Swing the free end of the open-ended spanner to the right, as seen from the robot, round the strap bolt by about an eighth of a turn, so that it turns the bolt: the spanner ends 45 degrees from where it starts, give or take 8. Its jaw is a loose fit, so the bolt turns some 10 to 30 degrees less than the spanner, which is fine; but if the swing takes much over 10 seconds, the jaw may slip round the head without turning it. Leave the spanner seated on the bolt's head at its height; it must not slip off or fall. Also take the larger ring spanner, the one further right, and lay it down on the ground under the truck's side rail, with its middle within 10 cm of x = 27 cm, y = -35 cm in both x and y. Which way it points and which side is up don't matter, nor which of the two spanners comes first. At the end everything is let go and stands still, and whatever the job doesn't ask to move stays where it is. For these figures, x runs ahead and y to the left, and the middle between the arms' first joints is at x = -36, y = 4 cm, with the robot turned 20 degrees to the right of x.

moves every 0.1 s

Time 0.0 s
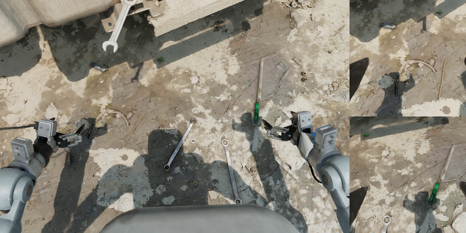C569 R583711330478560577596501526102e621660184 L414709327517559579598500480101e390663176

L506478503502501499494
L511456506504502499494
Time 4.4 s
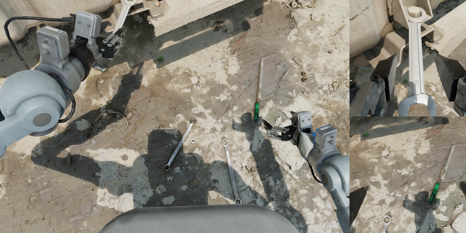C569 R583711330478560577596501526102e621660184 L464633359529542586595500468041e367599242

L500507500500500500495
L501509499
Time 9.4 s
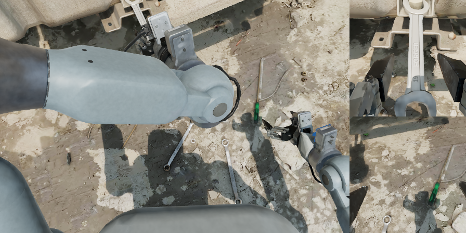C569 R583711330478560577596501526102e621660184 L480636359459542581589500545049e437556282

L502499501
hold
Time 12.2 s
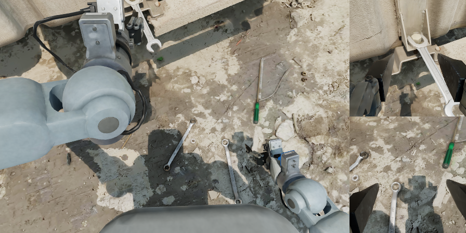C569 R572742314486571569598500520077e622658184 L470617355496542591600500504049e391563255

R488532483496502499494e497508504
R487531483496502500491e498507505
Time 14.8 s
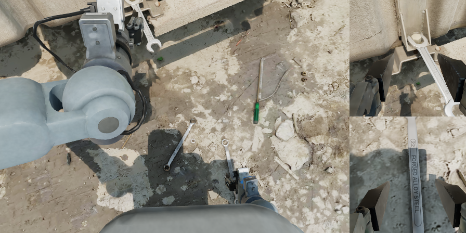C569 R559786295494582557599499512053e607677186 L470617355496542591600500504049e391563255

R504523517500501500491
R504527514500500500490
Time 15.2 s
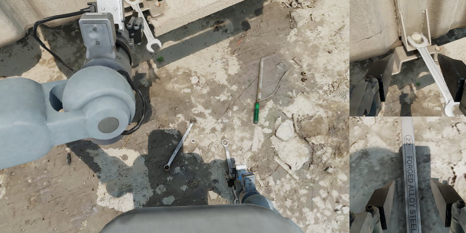C569 R560796299494582557599498512037e604682191 L470617355496542591600500504049e391563255

R500506499500500500460
R500500501500500500469
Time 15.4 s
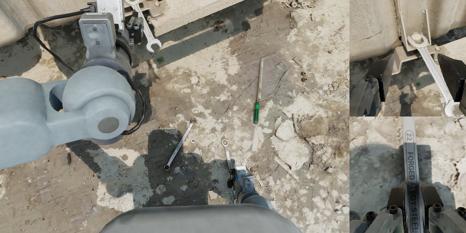C569 R560796298494582557599499512014e603682191 L470617355496542591600500504049e391563255

R501500501500500500487
R501500501500500500487
R501499501500500500487
R500487503
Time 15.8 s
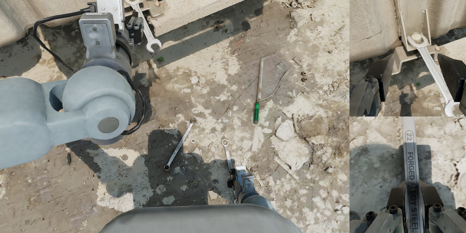C569 R560796298494582557599499512014e604682191 L470617355496542591600500504049e391563255

R498475505
R498465510
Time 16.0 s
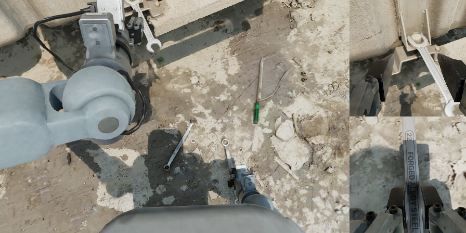C569 R559792298495583556599498512014e605681190 L470617355496542591600500504049e391563255

R497463512
R498476509
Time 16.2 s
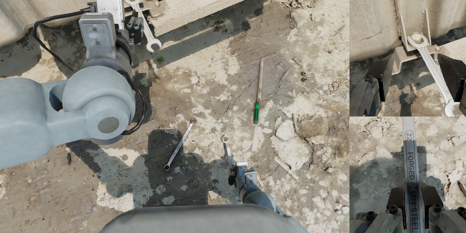C569 R559786300494582557599499512014e606680189 L470617355496542591600500504049e391563255

R499489505
R501497501
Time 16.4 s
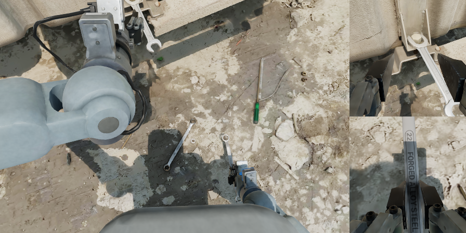C569 R558785300494582557599499512014e606679189 L470617355496542591600500504049e391563255

R501497502
R501497503
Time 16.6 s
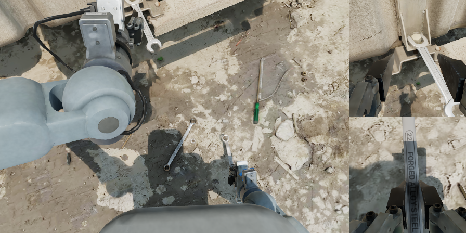C569 R558785300494582557599499512014e606679189 L470617355496542591600500504049e391563255

R501497503
R501497503
R501497503
R501497503
R501497503
R501498502
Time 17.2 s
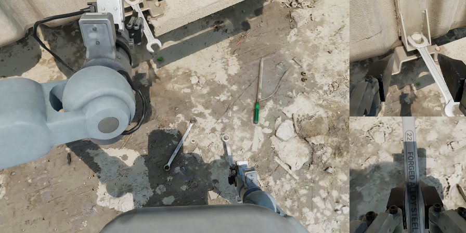C569 R559784301494582557599499512014e606679189 L470617355496542591600500504049e391563255

hold
hold
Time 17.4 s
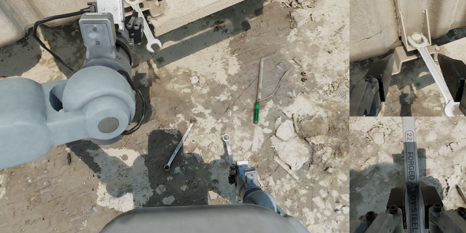C569 R559784301494582557599499512014e606679189 L470617355496542591600500504049e391563255

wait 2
R497499515
R494499530
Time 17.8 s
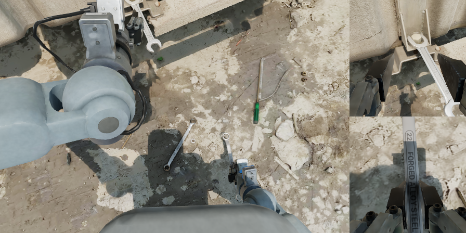C569 R558784304495582557599498512014e606681191 L470617355496542591600500504049e391563255

R492499539
R495501523
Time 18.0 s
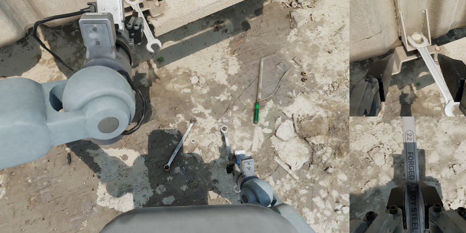C569 R557783312495581558599498512014e604684196 L470617355496542591600500504049e391563255

R495501522
R493503527499501500490e499511528
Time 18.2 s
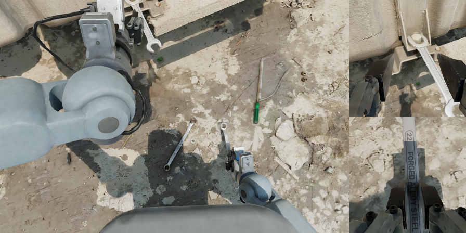C569 R556784315495582557599499511014e603686199 L470617355496542591600500504049e391563255

R491500537e498513535
R495500524
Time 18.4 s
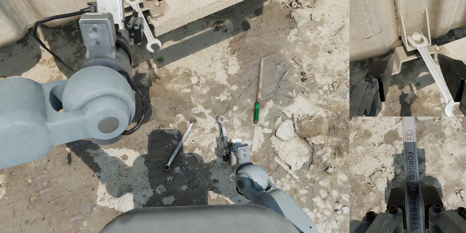C569 R555783323495581558599499510014e603689205 L470617355496542591600500504049e391563255

R496501523
R492503527
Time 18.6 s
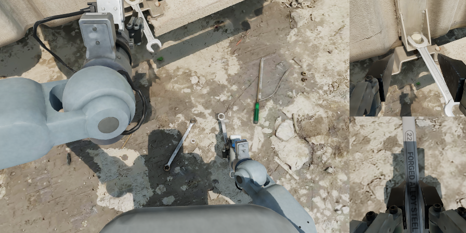C569 R554784327495582557599498511014e601690209 L470617355496542591600500504049e391563255

R491500537e495509536
R495500524500501500490e503502528
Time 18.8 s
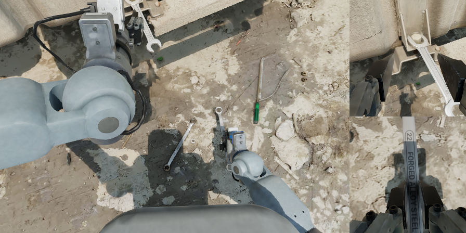C569 R552783334495582558600499510014e600692215 L470617355496542591600500504049e391563255

R497501523
R494502528
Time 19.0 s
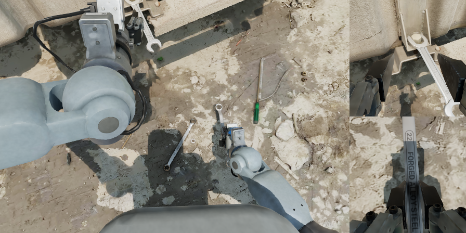C569 R552783338496582557600498510014e600692220 L470617355496542591600500504049e391563255

R492500537
R495500524e500500527
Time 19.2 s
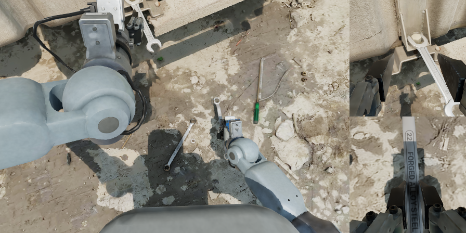C569 R550783345495582558600499509014e598694226 L470617355496542591600500504049e391563255

R496501522500501500490e502498528
R495502529
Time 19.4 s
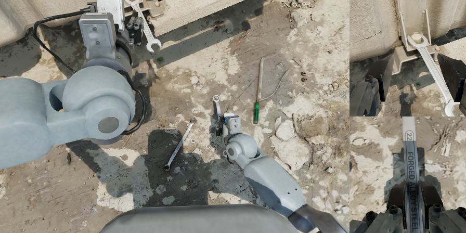C569 R550783349496582557600499509014e598693231 L470617355496542591600500504049e391563255

R493500538
R495500524
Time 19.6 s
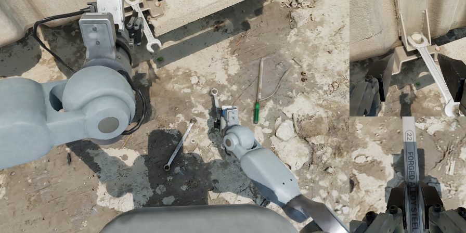C569 R548782356496581558600499508014e596694237 L470617355496542591600500504049e391563255

R497501522e498496527
R494503528499501499490e495495534
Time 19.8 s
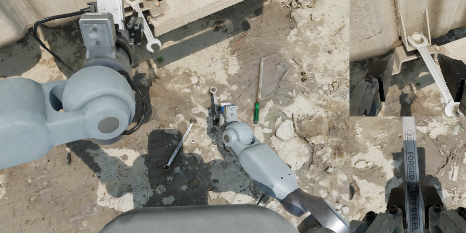C569 R547783360496582557600499508014e595693242 L470617355496542591600500504049e391563255

R494498539
R496498525
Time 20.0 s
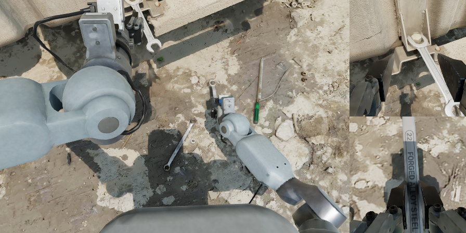C569 R546782368497581558600499507014e593693248 L470617355496542591600500504049e391563255

R496501522
R495504528e490493531
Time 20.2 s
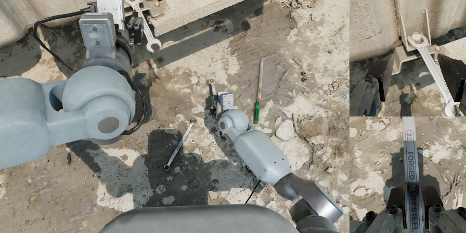C569 R545783371497582557600499507014e591692252 L470617355496542591600500504049e391563255

R492500538e486490539
R497498526
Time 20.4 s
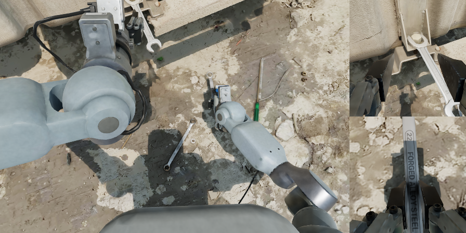C569 R544782379497581558600499507014e588690259 L470617355496542591600500504049e391563255

R498501523500501499490
R495506528
